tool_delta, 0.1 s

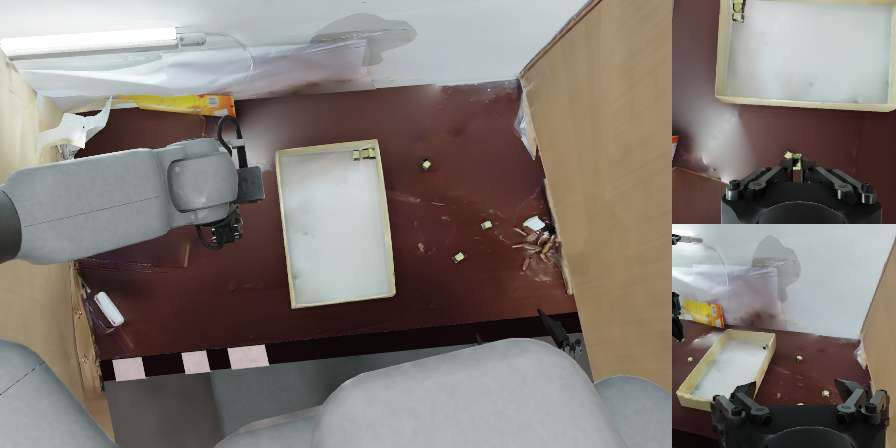R 228 1118 57, -32 51 80, 93 2 36, 89. L -149 1243 218, 8 100 3, 17 2 -99, 10. Camera 1340, 0 99 17, 100 0 0

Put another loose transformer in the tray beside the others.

R500500500 L518495503503503482494
